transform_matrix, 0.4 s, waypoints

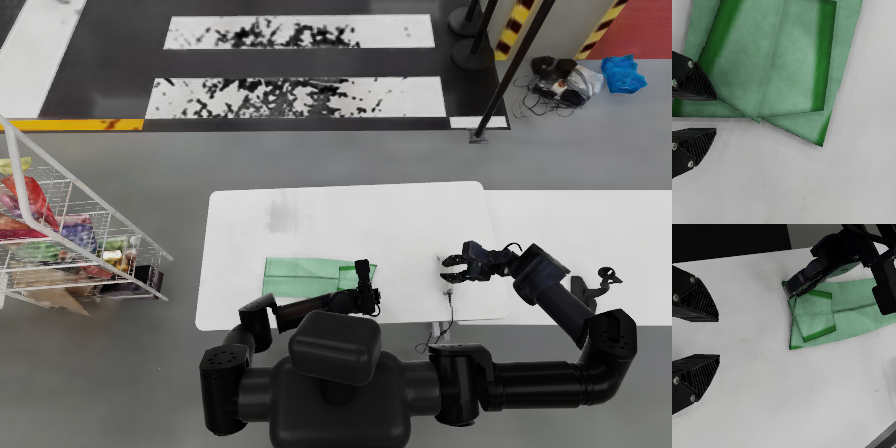R 351 -371 223, 18 55 -82, 96 -29 1, 29. L 319 -128 33, 24 -16 -96, 4 -98 18, 25. Camera 7 -4 1405, 41 0 -91, -4 -100 -1
right matrix: 0.232 0.957 0.175 0.351 0.784 -0.291 0.548 -0.371 0.576 0.010 -0.818 0.223; gripper: 0.029
left matrix: 0.969 0.043 0.245 0.319 0.085 -0.983 -0.164 -0.128 0.233 0.180 -0.956 0.033; gripper: 0.025

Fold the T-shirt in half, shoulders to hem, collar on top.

right matrix: 0.232 0.957 0.174 0.351 0.784 -0.290 0.550 -0.371 0.576 0.009 -0.817 0.223; gripper: 0.030
left matrix: 0.968 0.032 0.248 0.316 0.076 -0.982 -0.171 -0.129 0.238 0.184 -0.954 0.023; gripper: 0.024
